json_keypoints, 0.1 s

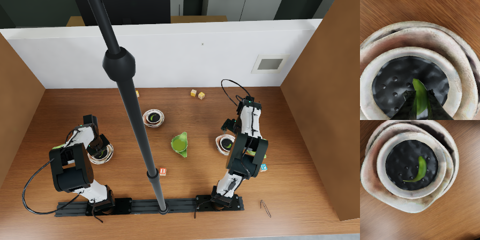R 281 -352 144, 0 0 -100, -63 -77 0, 100. L 268 327 62, 11 10 -99, 65 -76 -1, 10. Camera -175 -49 995, 55 -4 -83, -4 -100 2
{"right": {"points": [280.8, -352.5, 263.7, 318.9, -305.6, 143.9, 242.9, -398.5, 143.4]}, "left": {"points": [255.2, 314.1, 180.9, 278.0, 315.1, 62.1, 258.4, 337.9, 62.3]}}

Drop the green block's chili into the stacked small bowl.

{"right": {"points": [281.0, -352.6, 263.7, 319.2, -305.5, 143.9, 243.0, -398.8, 143.5]}, "left": {"points": [256.0, 315.2, 185.5, 277.5, 320.7, 67.1, 264.5, 335.9, 67.1]}}
